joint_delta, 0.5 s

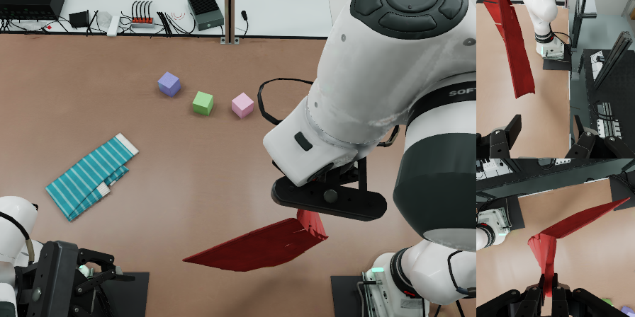R joints 40 -18 30 -79 7 63 -97, 61 -135 635, 3 -1 -100, 18 98 0, 12. L joints -107 -56 -7 -140 12 120 -28, -117 151 553, 1 -65 -76, -100 -3 1, 69. Camera -147 -15 1145, 44 -1 -90, 1 -100 2

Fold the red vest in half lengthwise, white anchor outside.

R547498588513543499542488 L500516503531498484515501
